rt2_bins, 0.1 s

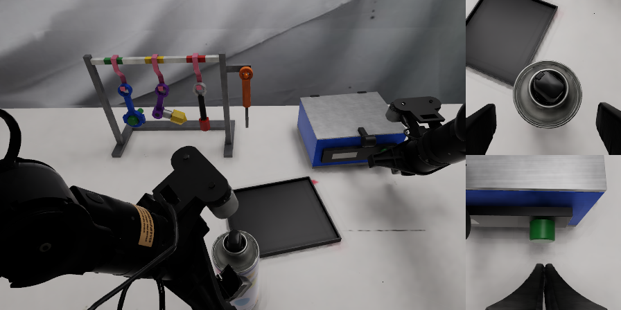R 437 -301 48, 50 4 -86, 8 -100 0, 0. L 205 25 141, 34 -46 -82, -81 -59 0, 84. Camera 16 -12 480, 73 4 -68, 1 -100 -5

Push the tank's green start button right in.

0 128 128 128 128 129 128 255 128 128 128 128 128 128 39
